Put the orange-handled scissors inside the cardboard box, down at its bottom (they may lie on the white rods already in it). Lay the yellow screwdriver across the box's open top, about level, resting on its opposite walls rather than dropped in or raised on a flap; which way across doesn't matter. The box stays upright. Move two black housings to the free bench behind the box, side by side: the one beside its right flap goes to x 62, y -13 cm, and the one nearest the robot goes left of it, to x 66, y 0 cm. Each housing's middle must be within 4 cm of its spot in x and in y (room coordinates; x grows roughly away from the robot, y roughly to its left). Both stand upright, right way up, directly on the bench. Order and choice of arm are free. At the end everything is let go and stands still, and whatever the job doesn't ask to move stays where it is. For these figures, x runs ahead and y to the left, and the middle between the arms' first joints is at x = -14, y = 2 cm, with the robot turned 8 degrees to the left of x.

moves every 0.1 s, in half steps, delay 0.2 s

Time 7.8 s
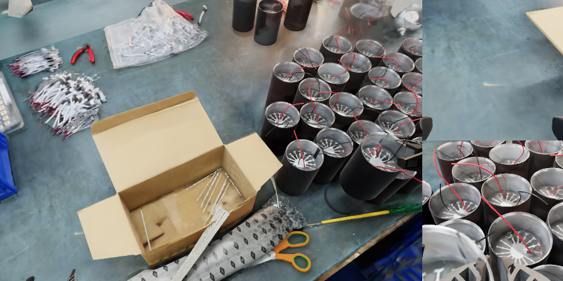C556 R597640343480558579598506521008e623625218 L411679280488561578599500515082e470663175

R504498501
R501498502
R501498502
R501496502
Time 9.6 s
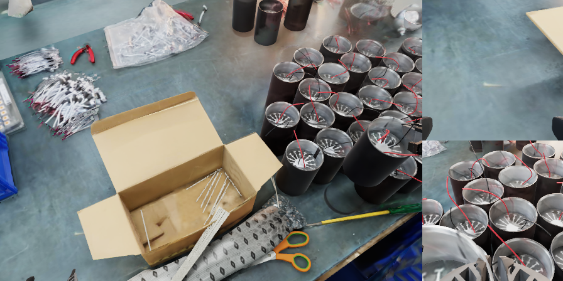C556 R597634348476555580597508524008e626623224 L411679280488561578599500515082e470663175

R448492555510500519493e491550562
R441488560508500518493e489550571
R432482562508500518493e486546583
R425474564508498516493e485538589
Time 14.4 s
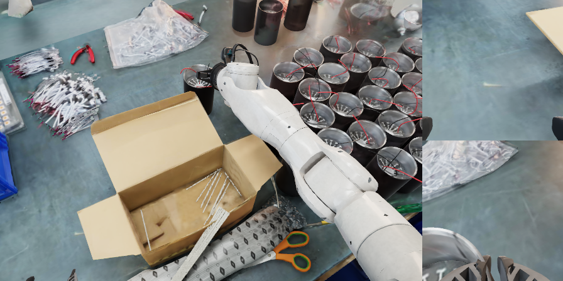C556 R494673428474557578596521516008e551629310 L411679280488561578599500515082e470663175

R471492501506492491493e469480499
R485496501503496495493e484490500
R494498501e492494500
R496498501
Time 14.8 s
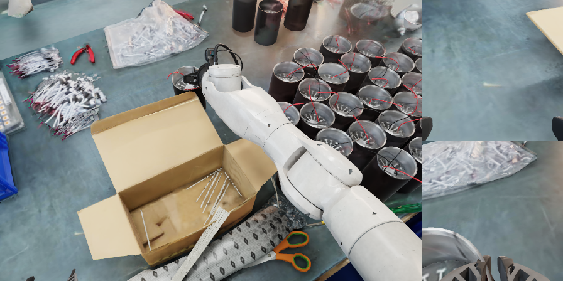C556 R487673428475556579597512522008e543625310 L411679280488561578599500515082e470663175

R498496501
R498496500
hold
hold
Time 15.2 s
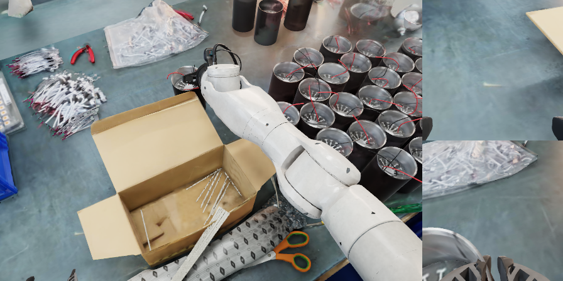C556 R486672428475556579597512523008e542624310 L411679280488561578599500515082e470663175

hold
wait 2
R499514498495500505493
R499524496491500510493
R503528497489500512493
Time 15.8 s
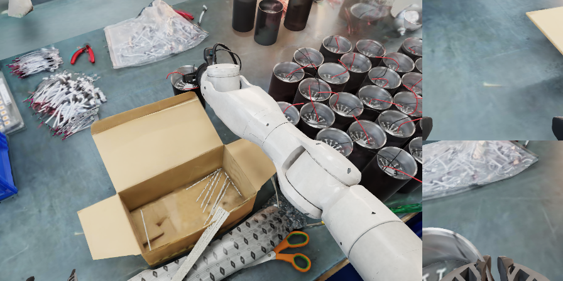C556 R486673428474556579597513523008e542624310 L411679280488561578599500515082e470663175

R502518499492500508493
R502506500
R500498500
R498496500500500502516
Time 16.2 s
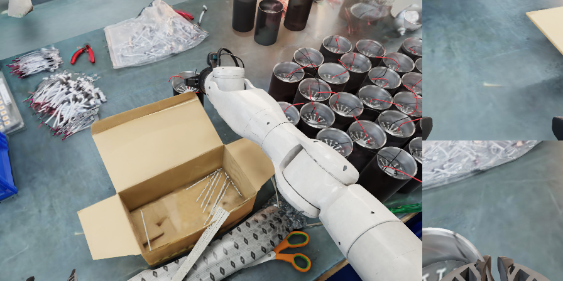C556 R486678427471559575596519522008e541623310 L411679280488561578599500515082e470663175

R498498500500500502516
R500502500500500500512
hold
R502504500
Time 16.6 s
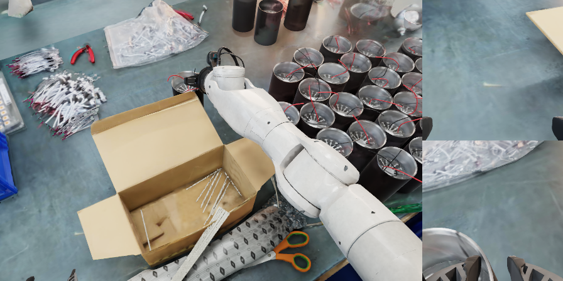C556 R486677427470558575595520522022e541623310 L411679280488561578599500515082e470663175

R502504499
R502504499
R506466491
R510426484
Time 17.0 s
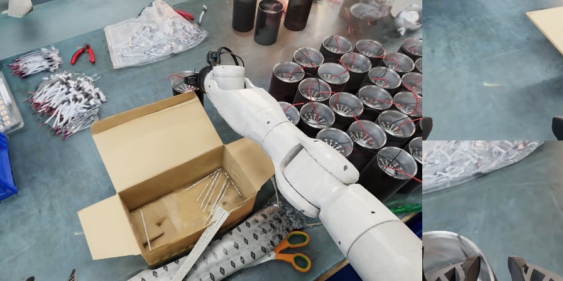C556 R486676427470558576595520522023e542624311 L411679280488561578599500515082e470663175

R518408467503488495500
R526420451505478487500
R542432444506478483500
R539432441506476483500
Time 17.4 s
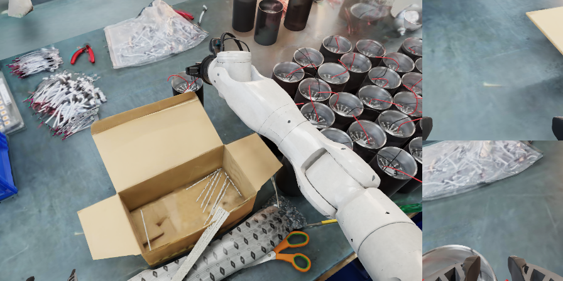C556 R490662422469559574595516527023e554628311 L411679280488561578599500515082e470663175

R541432440504476482500
R543432442504478482500
R524458467504486491500e555476503
R509488490e528480505
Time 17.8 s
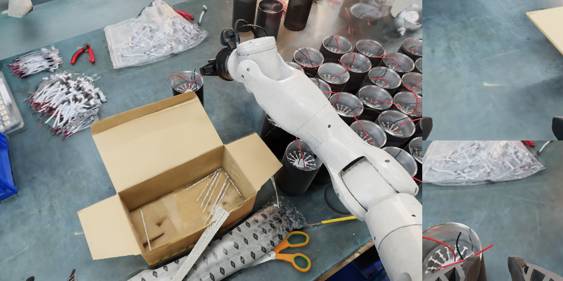C556 R498648410465561571590503543023e571631311 L411679280488561578599500515082e470663175

R504506499
hold
hold
hold
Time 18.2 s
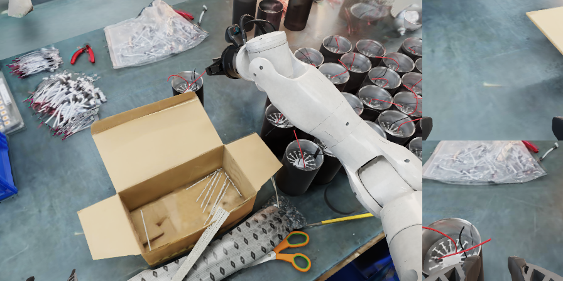C556 R500644408463561570589500546023e577628311 L411679280488561578599500515082e470663175

R502506500e500502500
R507514497497500503500e506510493
R516528494496498509500e516522485
R528540488495496511500e528532476
R539548485493496513500e536538468
R548550481494496517500e545542459
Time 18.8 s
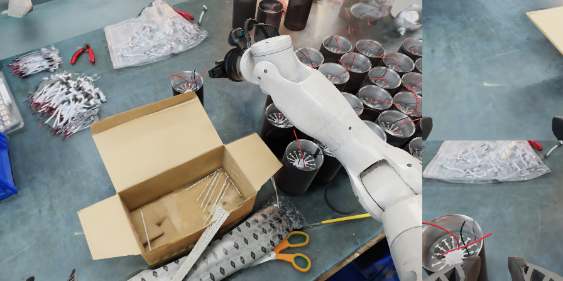C556 R502647407459560569588505548023e579631309 L411679280488561578599500515082e470663175

R559552475496496518500e553544451
R573554470497494514500e559542442
R581548464499492512500e565536435
R590540458502492509500e570528428
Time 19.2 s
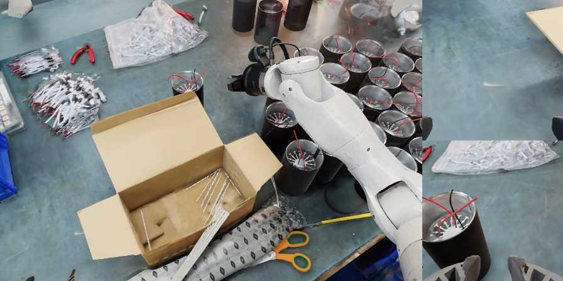C556 R511656402449557565584516552023e589639300 L411679280488561578599500515082e470663175

R595534447503488505500e571518424
R595526438504484499500e572508423
R590520431506482493500e569496424
R580514422507478489500e569484426
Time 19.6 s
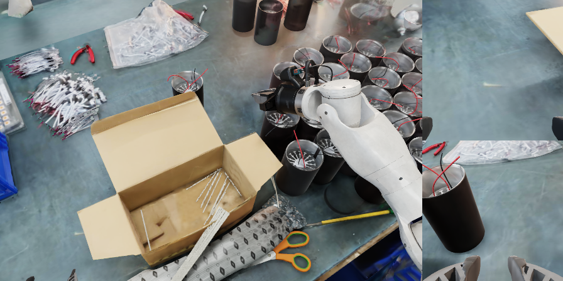C556 R528662393440552561578519560023e603643286 L411679280488561578599500515082e470663175

R572510414506474485500e564474431
R563508410504472482500e558466438
R551508407501468480500e552458447
R539510404500466475500e546454455
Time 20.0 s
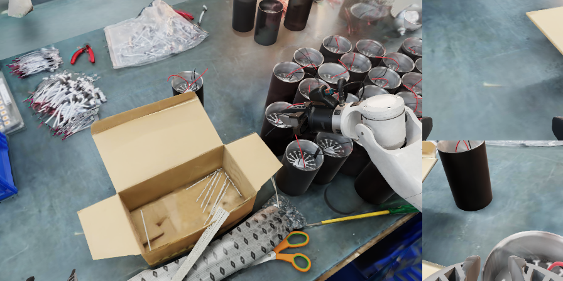C556 R543664377434554552567510574023e616640273 L411679280488561578599500515082e470663175

R532510407498466475500e539454464
R526510409495466476500e531454472
R521510419495468478500e525458479
R517510428494472480500e520462486
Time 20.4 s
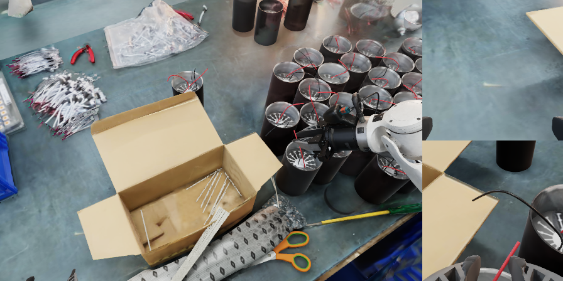C556 R550665357433565535547501588023e625631264 L411679280488561578599500515082e470663175

R514510442494478482500e514470491
R510508457495484486500e510478494
R506504475497490493500e505486497
R504502491e503494497
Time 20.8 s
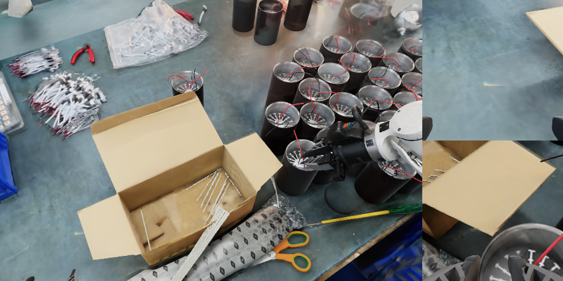C556 R553667344437575520530500596023e628624261 L411679280488561578599500515082e470663175

R502502499
hold
hold
hold
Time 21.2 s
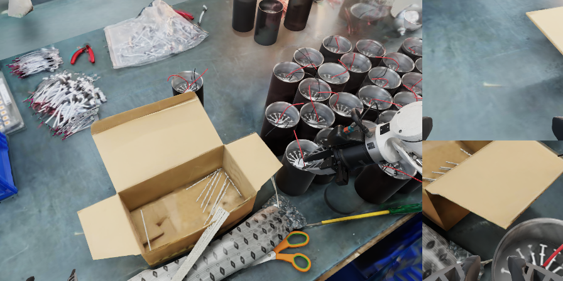C556 R553667341438576517526500596023e629623261 L411679280488561578599500515082e470663175

R495510503
R486518505
R482522506
R482522508
R488514505
R495518503
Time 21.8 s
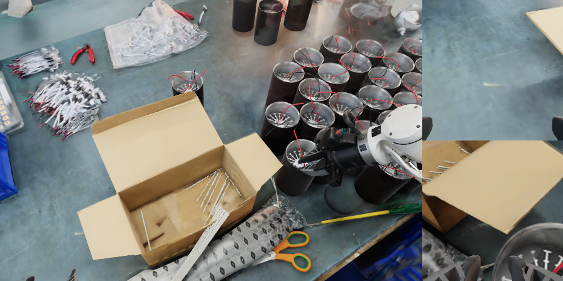C556 R550670342438576517526500596023e629622263 L411679280488561578599500515082e470663175

R497524503
R498530501
R500530502
R500530502
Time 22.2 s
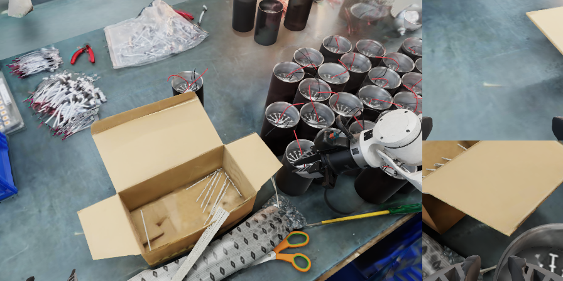C556 R549674343438576517526500597023e628622264 L411679280488561578599500515082e470663175

R500524502
R500512502
R501504502
R501500502500502500478
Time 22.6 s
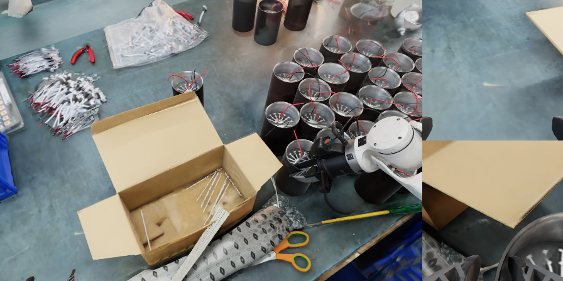C556 R548679343438576517526500597023e628623265 L411679280488561578599500515082e470663175

R501500502500502500478
R501500502500500500490
R500500500500500500494
R500500500500500500494
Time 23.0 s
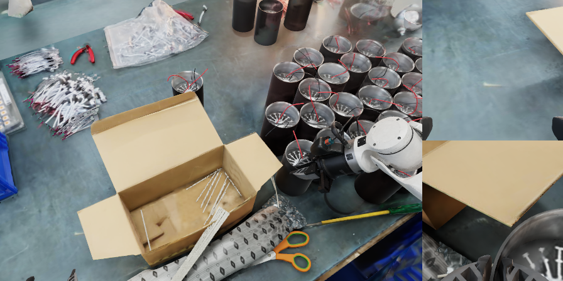C556 R548680343438577517527500596007e628623265 L411679280488561578599500515082e470663175

R500500500500500500494
R505458481503500497494
R511416462506500493494
R508390459509500498494
R509390461
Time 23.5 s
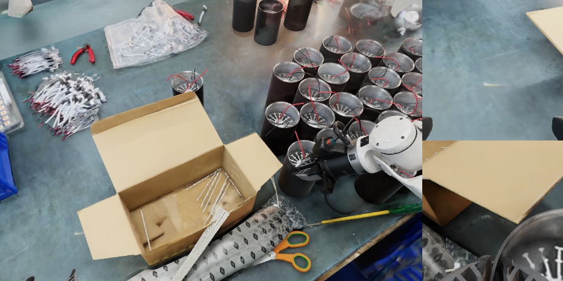C556 R549675340440578517527499596007e629623263 L411679280488561578599500515082e470663175

R507386477
R503382495
R501380504
R499378506
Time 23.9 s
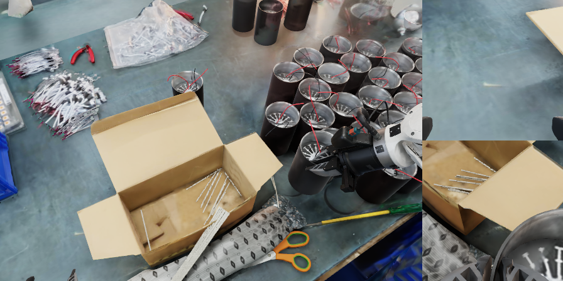C556 R551653333440578519527498596007e630622258 L411679280488561578599500515082e470663175

R500424508e505462522
R502472509e505480505
R505500503
R503498503
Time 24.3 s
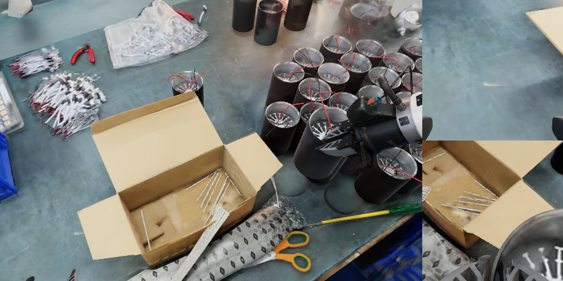C556 R550635333440578520526496596007e631616263 L411679280488561578599500515082e470663175

R503496503
R503496503
R501498502
R501498502
R501498502
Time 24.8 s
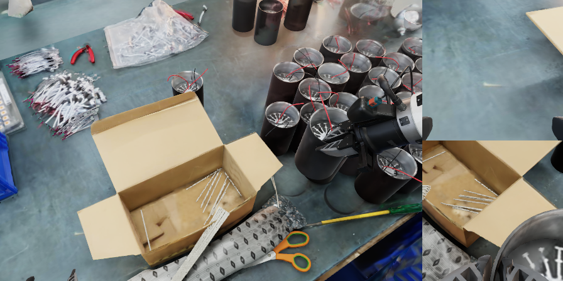C556 R551635333440578520527496596007e631616263 L411679280488561578599500515082e470663175

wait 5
R501498504e500500502
R500498508e499502506
R497498514501502504494e496506509
R493496519501502506494e495510511
R490496526500504508494e492512517
R488494532502504511494e491514520
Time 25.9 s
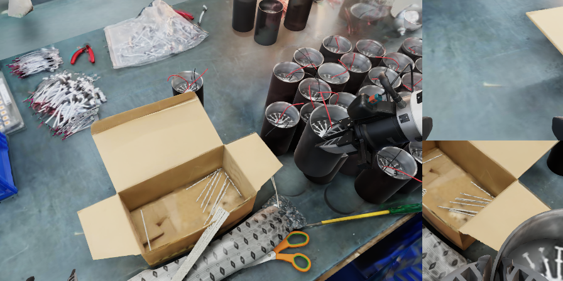C556 R550635335439577521528496596007e630616264 L411679280488561578599500515082e470663175

R485494536502502511494e488516524
R482492541502502511494e487516530
R479490544502504511494e484514533
R477490546502504511494e483512535
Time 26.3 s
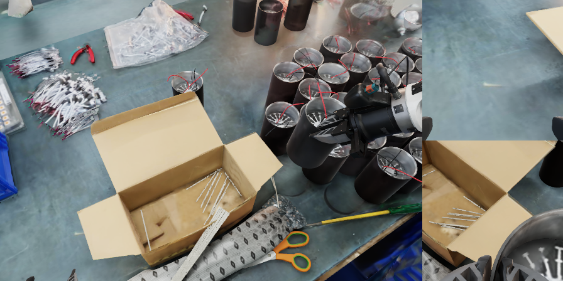C556 R548634342434572522530498595007e628619268 L411679280488561578599500515082e470663175

R474490547502502511494e481510537
R473488551502502511494e481506539
R473486551502504509494e480502540
R471486553504504507494e480498542
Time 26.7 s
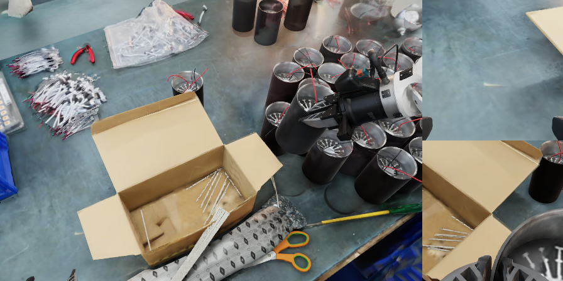C556 R543633351430567525533500594007e625622275 L411679280488561578599500515082e470663175

R471486551505502505494e478494542
R473484551e478488542
R477480552504502501494e480484542
R482478551506504499494e481482537
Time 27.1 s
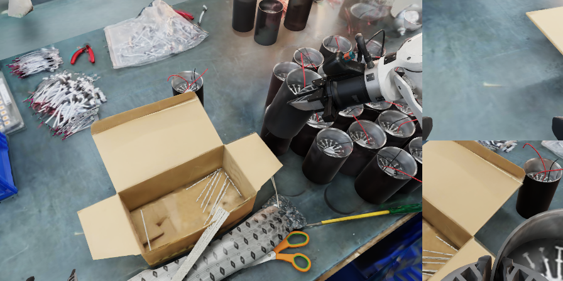C556 R538631362428564527535500594007e621621283 L411679280488561578599500515082e470663175

R483480547507504497494e484480531
R487480546507506497494e485478529
R492478543507506497494e486476525
R495478540507504497494e489476522
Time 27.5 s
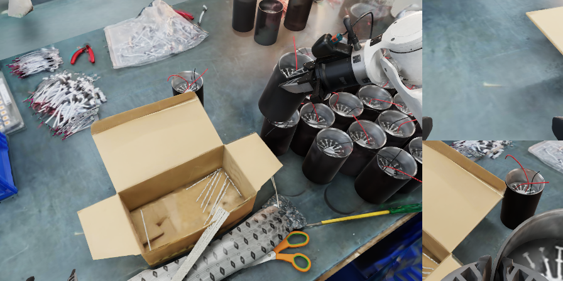C556 R535628372430564532538496592007e617617290 L411679280488561578599500515082e470663175

R498480534505504497494e489476520
R501482531505504497494e492480515
R500484525505504497494e493484511
R500486518e496488507
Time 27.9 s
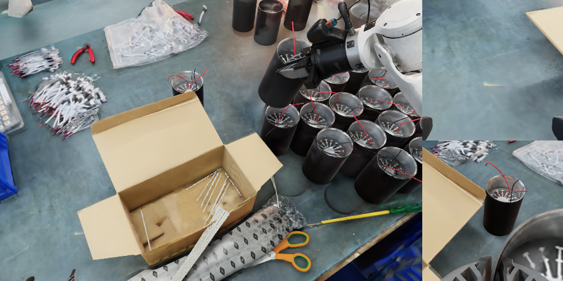C556 R534625379432564537542492591007e615613294 L411679280488561578599500515082e470663175

R500492510502502499494e497492503
R501494504e500496500
hold
hold
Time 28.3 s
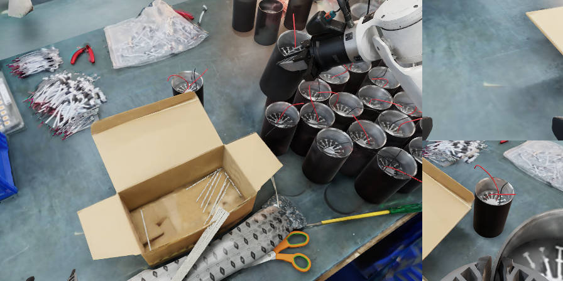C556 R534623383434564539543490590007e614611296 L411679280488561578599500515082e470663175

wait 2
R495504505500500502494e497502503
R480518522497504505494e484510515
R464540547491510510494e464518529
R445562565487514513494e447524541
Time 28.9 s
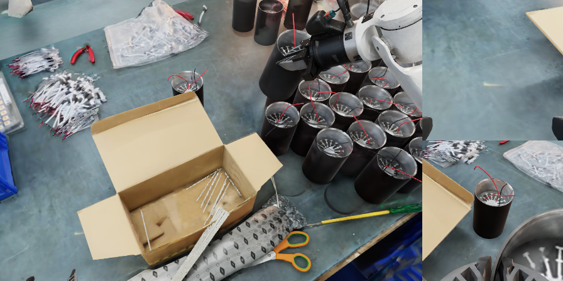C556 R533623384434564540544490589007e613611297 L411679280488561578599500515082e470663175

R431584576482518514494e431524547
R417602579481522510494e416524552
R412616576481524504494e404520551
R410620567482526498494e394514547
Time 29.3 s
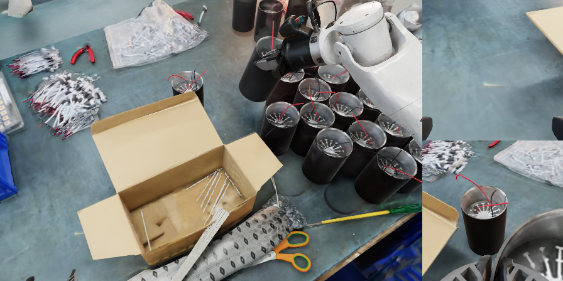C556 R521637397433561541554503584007e601616304 L411679280488561578599500515082e470663175

R419618557486528490494e390506540
R429606547490528483494e390500531
R443590540494526480494e392494522
R457566533498524481494e404490514
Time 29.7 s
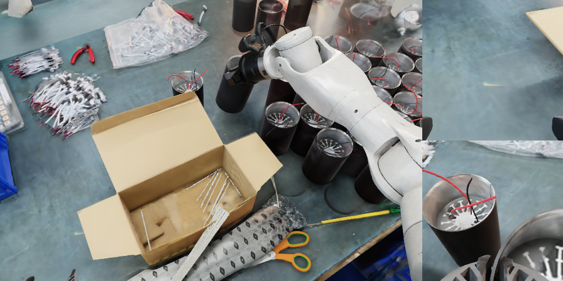C556 R504661410443568546570510571007e580618313 L411679280488561578599500515082e470663175

R475546527502520482494e420488508
R487526521504514484494e440490502
R495514513503510488494e463494501
R501504506501506494494e485496501
